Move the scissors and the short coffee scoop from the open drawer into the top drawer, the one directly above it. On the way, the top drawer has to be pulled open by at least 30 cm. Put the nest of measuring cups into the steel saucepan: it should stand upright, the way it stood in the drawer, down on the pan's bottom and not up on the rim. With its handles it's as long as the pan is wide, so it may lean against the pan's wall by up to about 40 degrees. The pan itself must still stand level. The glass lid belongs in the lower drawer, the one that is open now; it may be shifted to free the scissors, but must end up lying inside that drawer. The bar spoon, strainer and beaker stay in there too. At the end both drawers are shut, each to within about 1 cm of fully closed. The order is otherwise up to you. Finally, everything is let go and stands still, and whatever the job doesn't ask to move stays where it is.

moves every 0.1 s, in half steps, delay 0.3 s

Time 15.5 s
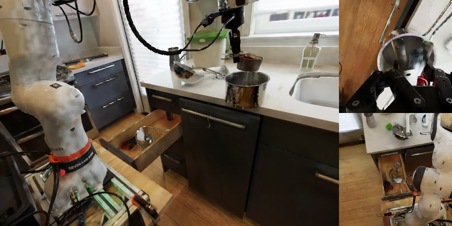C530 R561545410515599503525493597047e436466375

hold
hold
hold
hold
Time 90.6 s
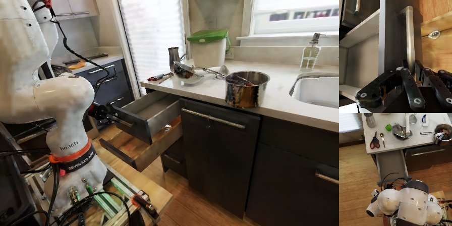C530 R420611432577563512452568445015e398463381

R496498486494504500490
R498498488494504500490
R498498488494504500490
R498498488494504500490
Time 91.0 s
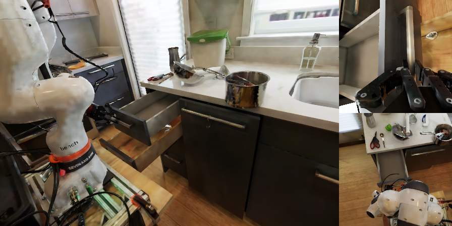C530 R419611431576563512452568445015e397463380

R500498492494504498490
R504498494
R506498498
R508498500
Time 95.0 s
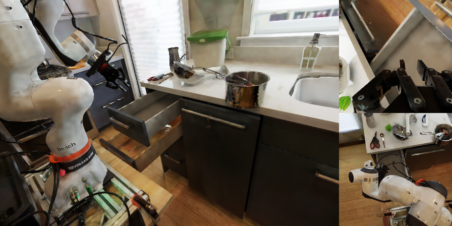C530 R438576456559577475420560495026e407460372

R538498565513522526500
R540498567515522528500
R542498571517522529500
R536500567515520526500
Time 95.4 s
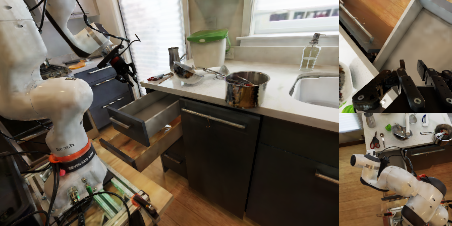C530 R448574465546585474414550509026e409461376

R540498571517520527500
R542500575519522527500
R538500573517520525500
R542502577517522525500
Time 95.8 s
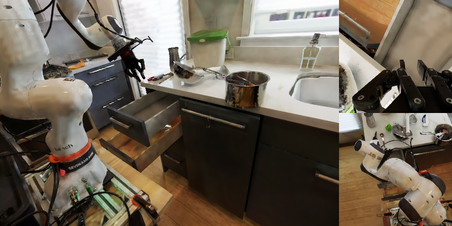C530 R456572472535591477411540520026e412462380

R544504581519524523500
R541506583519524521500
R545510587519524521500
R545514591519526519500
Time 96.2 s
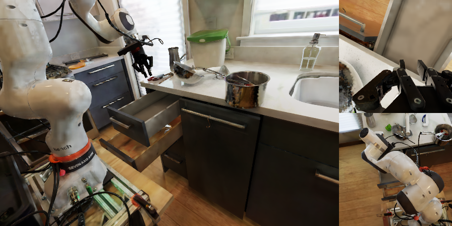C530 R464571480523596483410528534026e415465385

R545516591517526519500
R543518593517526519500
R537520589515524516500
R531520583514522514500
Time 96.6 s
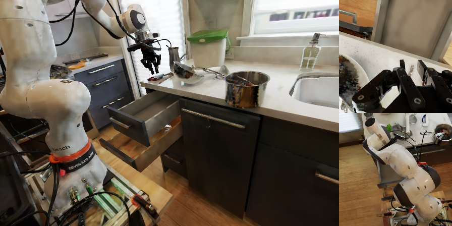C530 R473571490514598490414517547026e419469392

R524518573512518512500
R512514560508514512500
R504512552508512512500
R499510546506512512500
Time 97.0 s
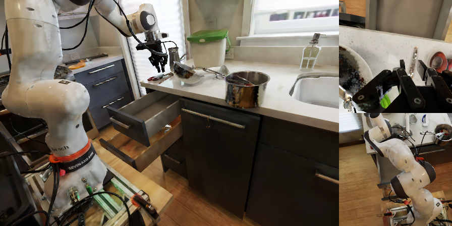C530 R481573499508600496419509557026e423474399

R495508540504510510500
R493506536504510510500
R491506534502510510500
R489506532502510512500
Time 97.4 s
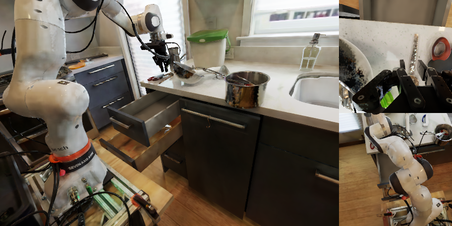C530 R485574504506600499421505561026e426477403

R489506530502510512500
R487506526502510512500
R481506521502508510500
R477504519500506508500
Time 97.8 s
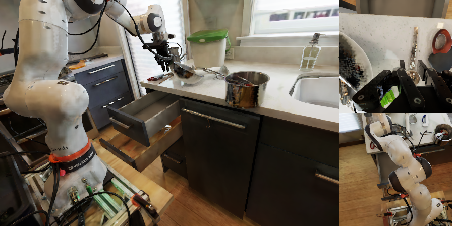C530 R487575507504600500423503563026e428480405

R473502517500506508500
R474502515500504508500
R474502515500504508500
R478502513500504508500
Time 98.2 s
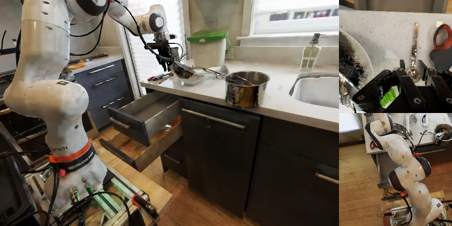C530 R488575508504600501423502564026e428481406

R486502510500504504500
R494502504
hold
hold
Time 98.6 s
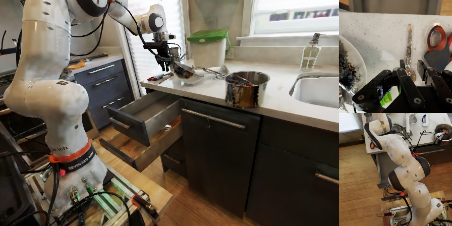C530 R485575509501600500424500565026e428481407

hold
hold
hold
hold
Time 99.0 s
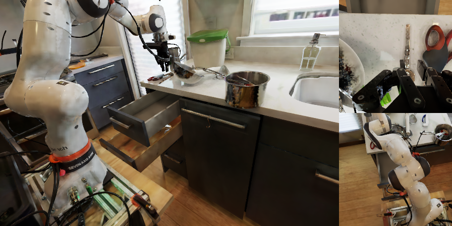C530 R485575509500600500424500566026e429482407

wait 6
R500522500
R502540500
R502544502
R504552504
R506552506
R506550506
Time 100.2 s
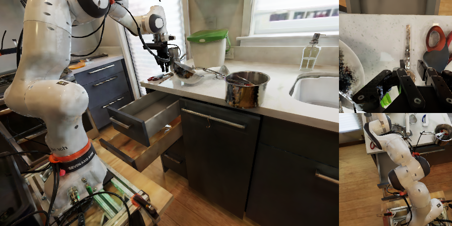C530 R485578509500600499424500565026e429482407

R504538506
R504534506
R504528504
R504528504
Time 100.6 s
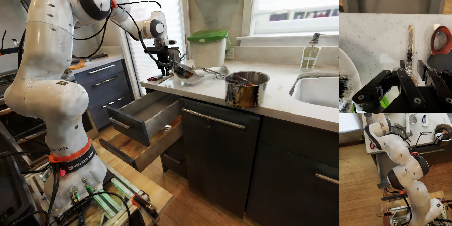C530 R485584509500600499424501565026e429484409

R502526504
R502526504
R502528504
R504526504
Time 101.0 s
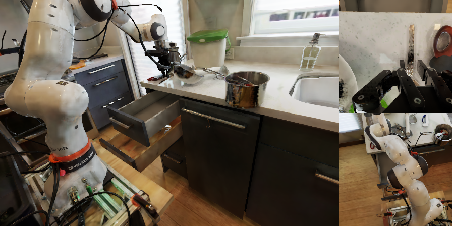C530 R485587509500600499424501566026e430485410

R504522504
R504516504
R504512504
R504510504
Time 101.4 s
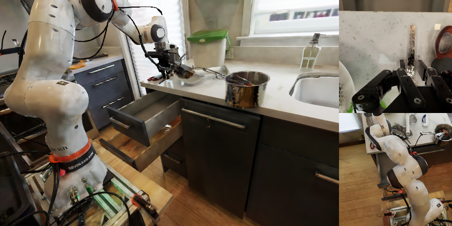C530 R485588509500600499425501566026e430485410

R502510502
R500508502
R500504500
hold
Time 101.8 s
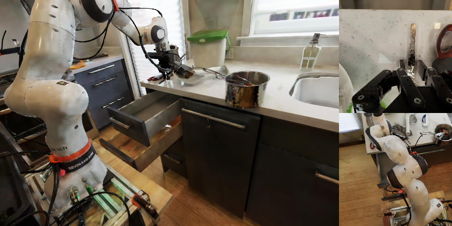C530 R485589510501600500425501566026e430486410

hold
hold
hold
R500498500500500502474
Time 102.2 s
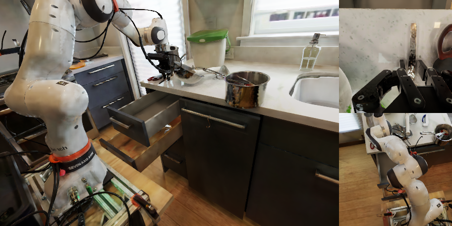C530 R485590510501600500425500566026e430486410

R500498500500500502474
R500498500500500500478
R500500500500500500488
R498500500498500500488
R498500500498500500488
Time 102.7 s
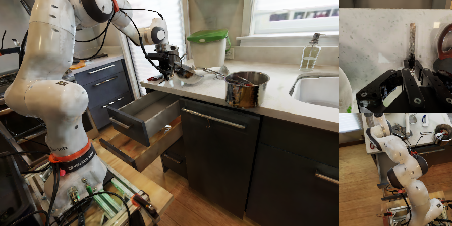C530 R485590510500600501425500566013e430486410

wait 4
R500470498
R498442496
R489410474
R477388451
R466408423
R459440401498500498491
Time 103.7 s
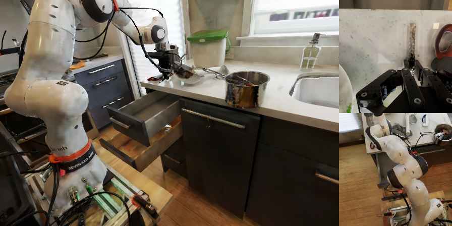C530 R484584510499600500424499566011e429483408

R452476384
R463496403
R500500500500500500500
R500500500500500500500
